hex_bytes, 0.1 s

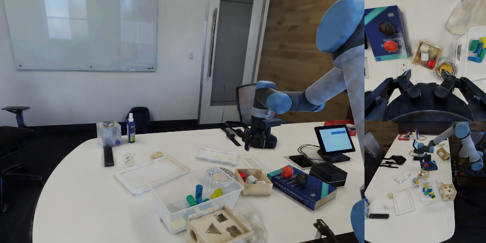R 359 453 960, 0 100 0, -89 0 -45, 85. Camera 650, 2 34 94, 100 -6 0

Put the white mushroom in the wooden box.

800805805800800800000
